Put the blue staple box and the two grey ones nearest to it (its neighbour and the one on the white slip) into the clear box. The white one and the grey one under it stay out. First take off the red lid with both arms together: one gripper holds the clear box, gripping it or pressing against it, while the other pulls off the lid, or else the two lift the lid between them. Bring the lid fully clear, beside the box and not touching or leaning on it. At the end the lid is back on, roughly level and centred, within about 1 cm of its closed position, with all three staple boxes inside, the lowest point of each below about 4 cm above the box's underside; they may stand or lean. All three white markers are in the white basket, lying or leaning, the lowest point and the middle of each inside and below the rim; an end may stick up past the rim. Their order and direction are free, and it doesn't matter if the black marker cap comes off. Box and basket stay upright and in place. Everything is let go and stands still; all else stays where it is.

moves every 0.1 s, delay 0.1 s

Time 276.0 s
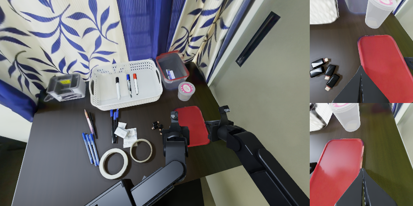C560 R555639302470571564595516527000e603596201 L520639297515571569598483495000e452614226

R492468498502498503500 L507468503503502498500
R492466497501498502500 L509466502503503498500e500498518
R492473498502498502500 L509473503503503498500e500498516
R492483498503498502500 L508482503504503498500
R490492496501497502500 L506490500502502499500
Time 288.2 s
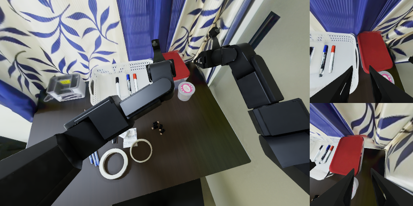C560 R545603362455569557587518546039e597589265 L504604349504569572598482512039e443590282

R499500495 L503495497e504503496
R498500497 L504500497
R498501497 L505498498
R498501497 L505497499
R498501497 L504496499
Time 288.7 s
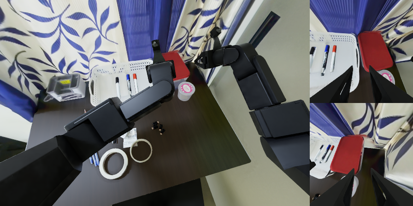C560 R546603361455569557587518546039e598589264 L503604348503568573598483512039e443591281

R499501498 L504497499
L504497499
L504498499
L503498499
hold
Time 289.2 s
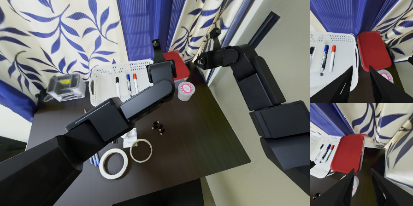C560 R545603361455569557587518546039e598589264 L504603348504568573598482511039e443591281

hold
hold
hold
hold
hold
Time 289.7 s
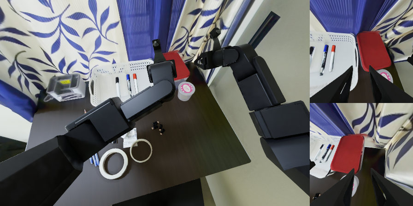C560 R545603361455569557587518546039e598589264 L504603348504568573598482511039e443591281

hold
hold
hold
hold
hold
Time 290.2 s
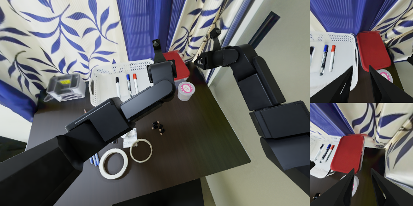C560 R545603361455569557587518546039e598589264 L504603348504568573598482511039e443591281

hold
hold
hold
hold
hold
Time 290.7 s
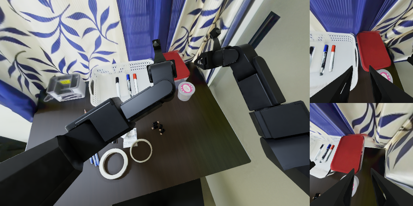C560 R545603361455569557587518546039e598589264 L504603348504568573598482511039e443591281

done
